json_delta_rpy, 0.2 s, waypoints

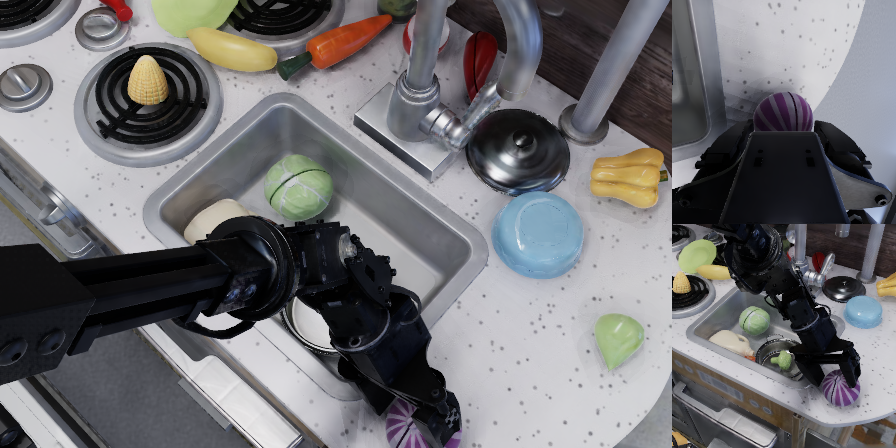R 252 -78 46, 1 -53 -85, 4 -85 53, 49. Camera 138 -114 550, 33 31 -89, 68 -73 0

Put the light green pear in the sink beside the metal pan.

{"arm": {"position": {"x": -3.0, "y": 9.9, "z": 29.0}, "rotation": {"roll": 0.0, "pitch": -0.1, "yaw": 0.1}, "grip": 1.00}}
